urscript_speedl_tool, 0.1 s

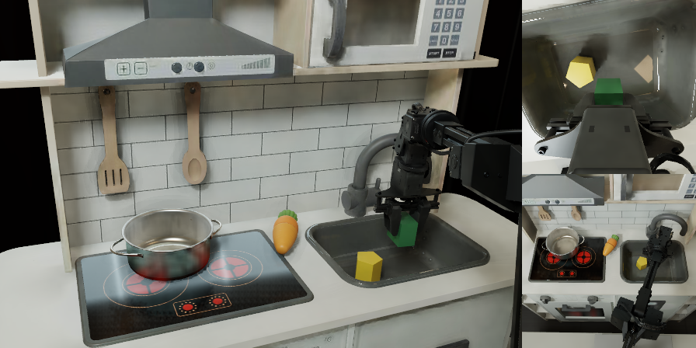R 221 355 684, -1 100 1, 98 1 21, 26. Camera 455, 1 38 92, 100 -3 0

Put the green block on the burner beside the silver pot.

speedl(in_tool([-0.049, -0.240, -0.049, -0.01, 0.06, -0.60]), a=5)
rq_move(255)
